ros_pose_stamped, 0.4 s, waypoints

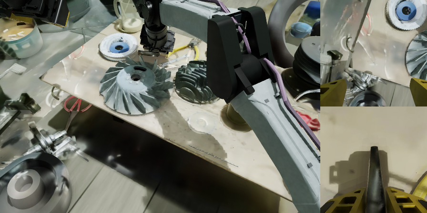R 569 -35 15, 56 -5 -83, -18 -98 -6, 20. L 408 221 196, 48 -7 -87, -15 -99 0, 71. Camera -69 -40 475, 65 -1 -76, 2 -100 3
right_pose: {position: {x: 0.5694, y: -0.0349, z: 0.0153}, orientation: {x: -0.951, y: 0.095, z: -0.294, w: 0.004}}
right_gripper: {position: 0.0197}
left_pose: {position: {x: 0.4078, y: 0.2205, z: 0.1957}, orientation: {x: 0.966, y: -0.072, z: 0.249, w: 0.020}}
left_gripper: {position: 0.0713}

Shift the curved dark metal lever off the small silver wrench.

right_pose: {position: {x: 0.5758, y: -0.0483, z: 0.0223}, orientation: {x: -0.949, y: 0.106, z: -0.298, w: 0.003}}
right_gripper: {position: 0.0137}
left_pose: {position: {x: 0.4077, y: 0.2205, z: 0.1956}, orientation: {x: 0.966, y: -0.072, z: 0.249, w: 0.020}}
left_gripper: {position: 0.0709}
